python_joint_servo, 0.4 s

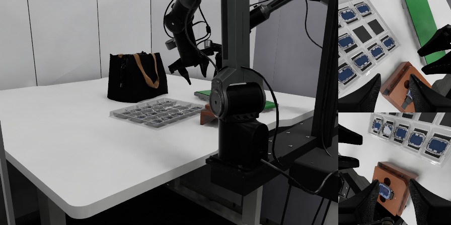R joints 26 108 -72 42 52 -28, 312 -30 128, -4 59 -81, 45 -71 -54, 50. L joints -23 97 -62 -41 40 33, 325 66 148, 19 -56 -81, -52 -75 40, 46. Camera -343 810 302, 70 -66 -27, -68 -73 0
right.servo_j([0.448, 1.881, -1.251, 0.738, 0.901, -0.493])
right.gripper.move(0.050)
left.servo_j([-0.395, 1.690, -1.081, -0.711, 0.692, 0.582])
left.gripper.move(0.046)

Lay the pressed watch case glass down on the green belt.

right.servo_j([0.351, 1.917, -1.197, 1.029, 0.931, -0.041])
left.servo_j([-0.684, 1.623, -0.992, -0.452, 0.585, 0.808])
